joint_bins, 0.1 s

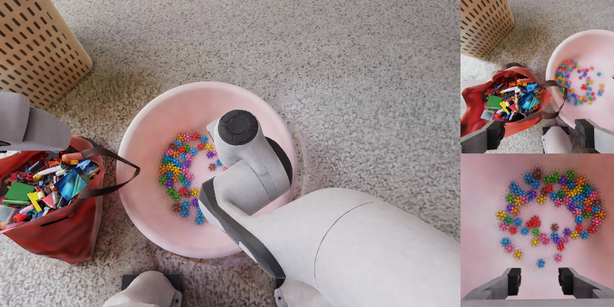R joints 30 -6 -1 -154 -3 149 -44, 364 -30 176, 3 -1 -100, 86 50 2, 42. L joints 6 -40 8 -140 6 101 57, 330 336 444, 2 1 -100, -1 -100 -1, 77. Camera 190 -10 871, 27 -1 -96, -2 -100 0

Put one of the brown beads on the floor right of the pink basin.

129 140 131 135 129 134 128 121 128 128 128 128 128 128 128 253
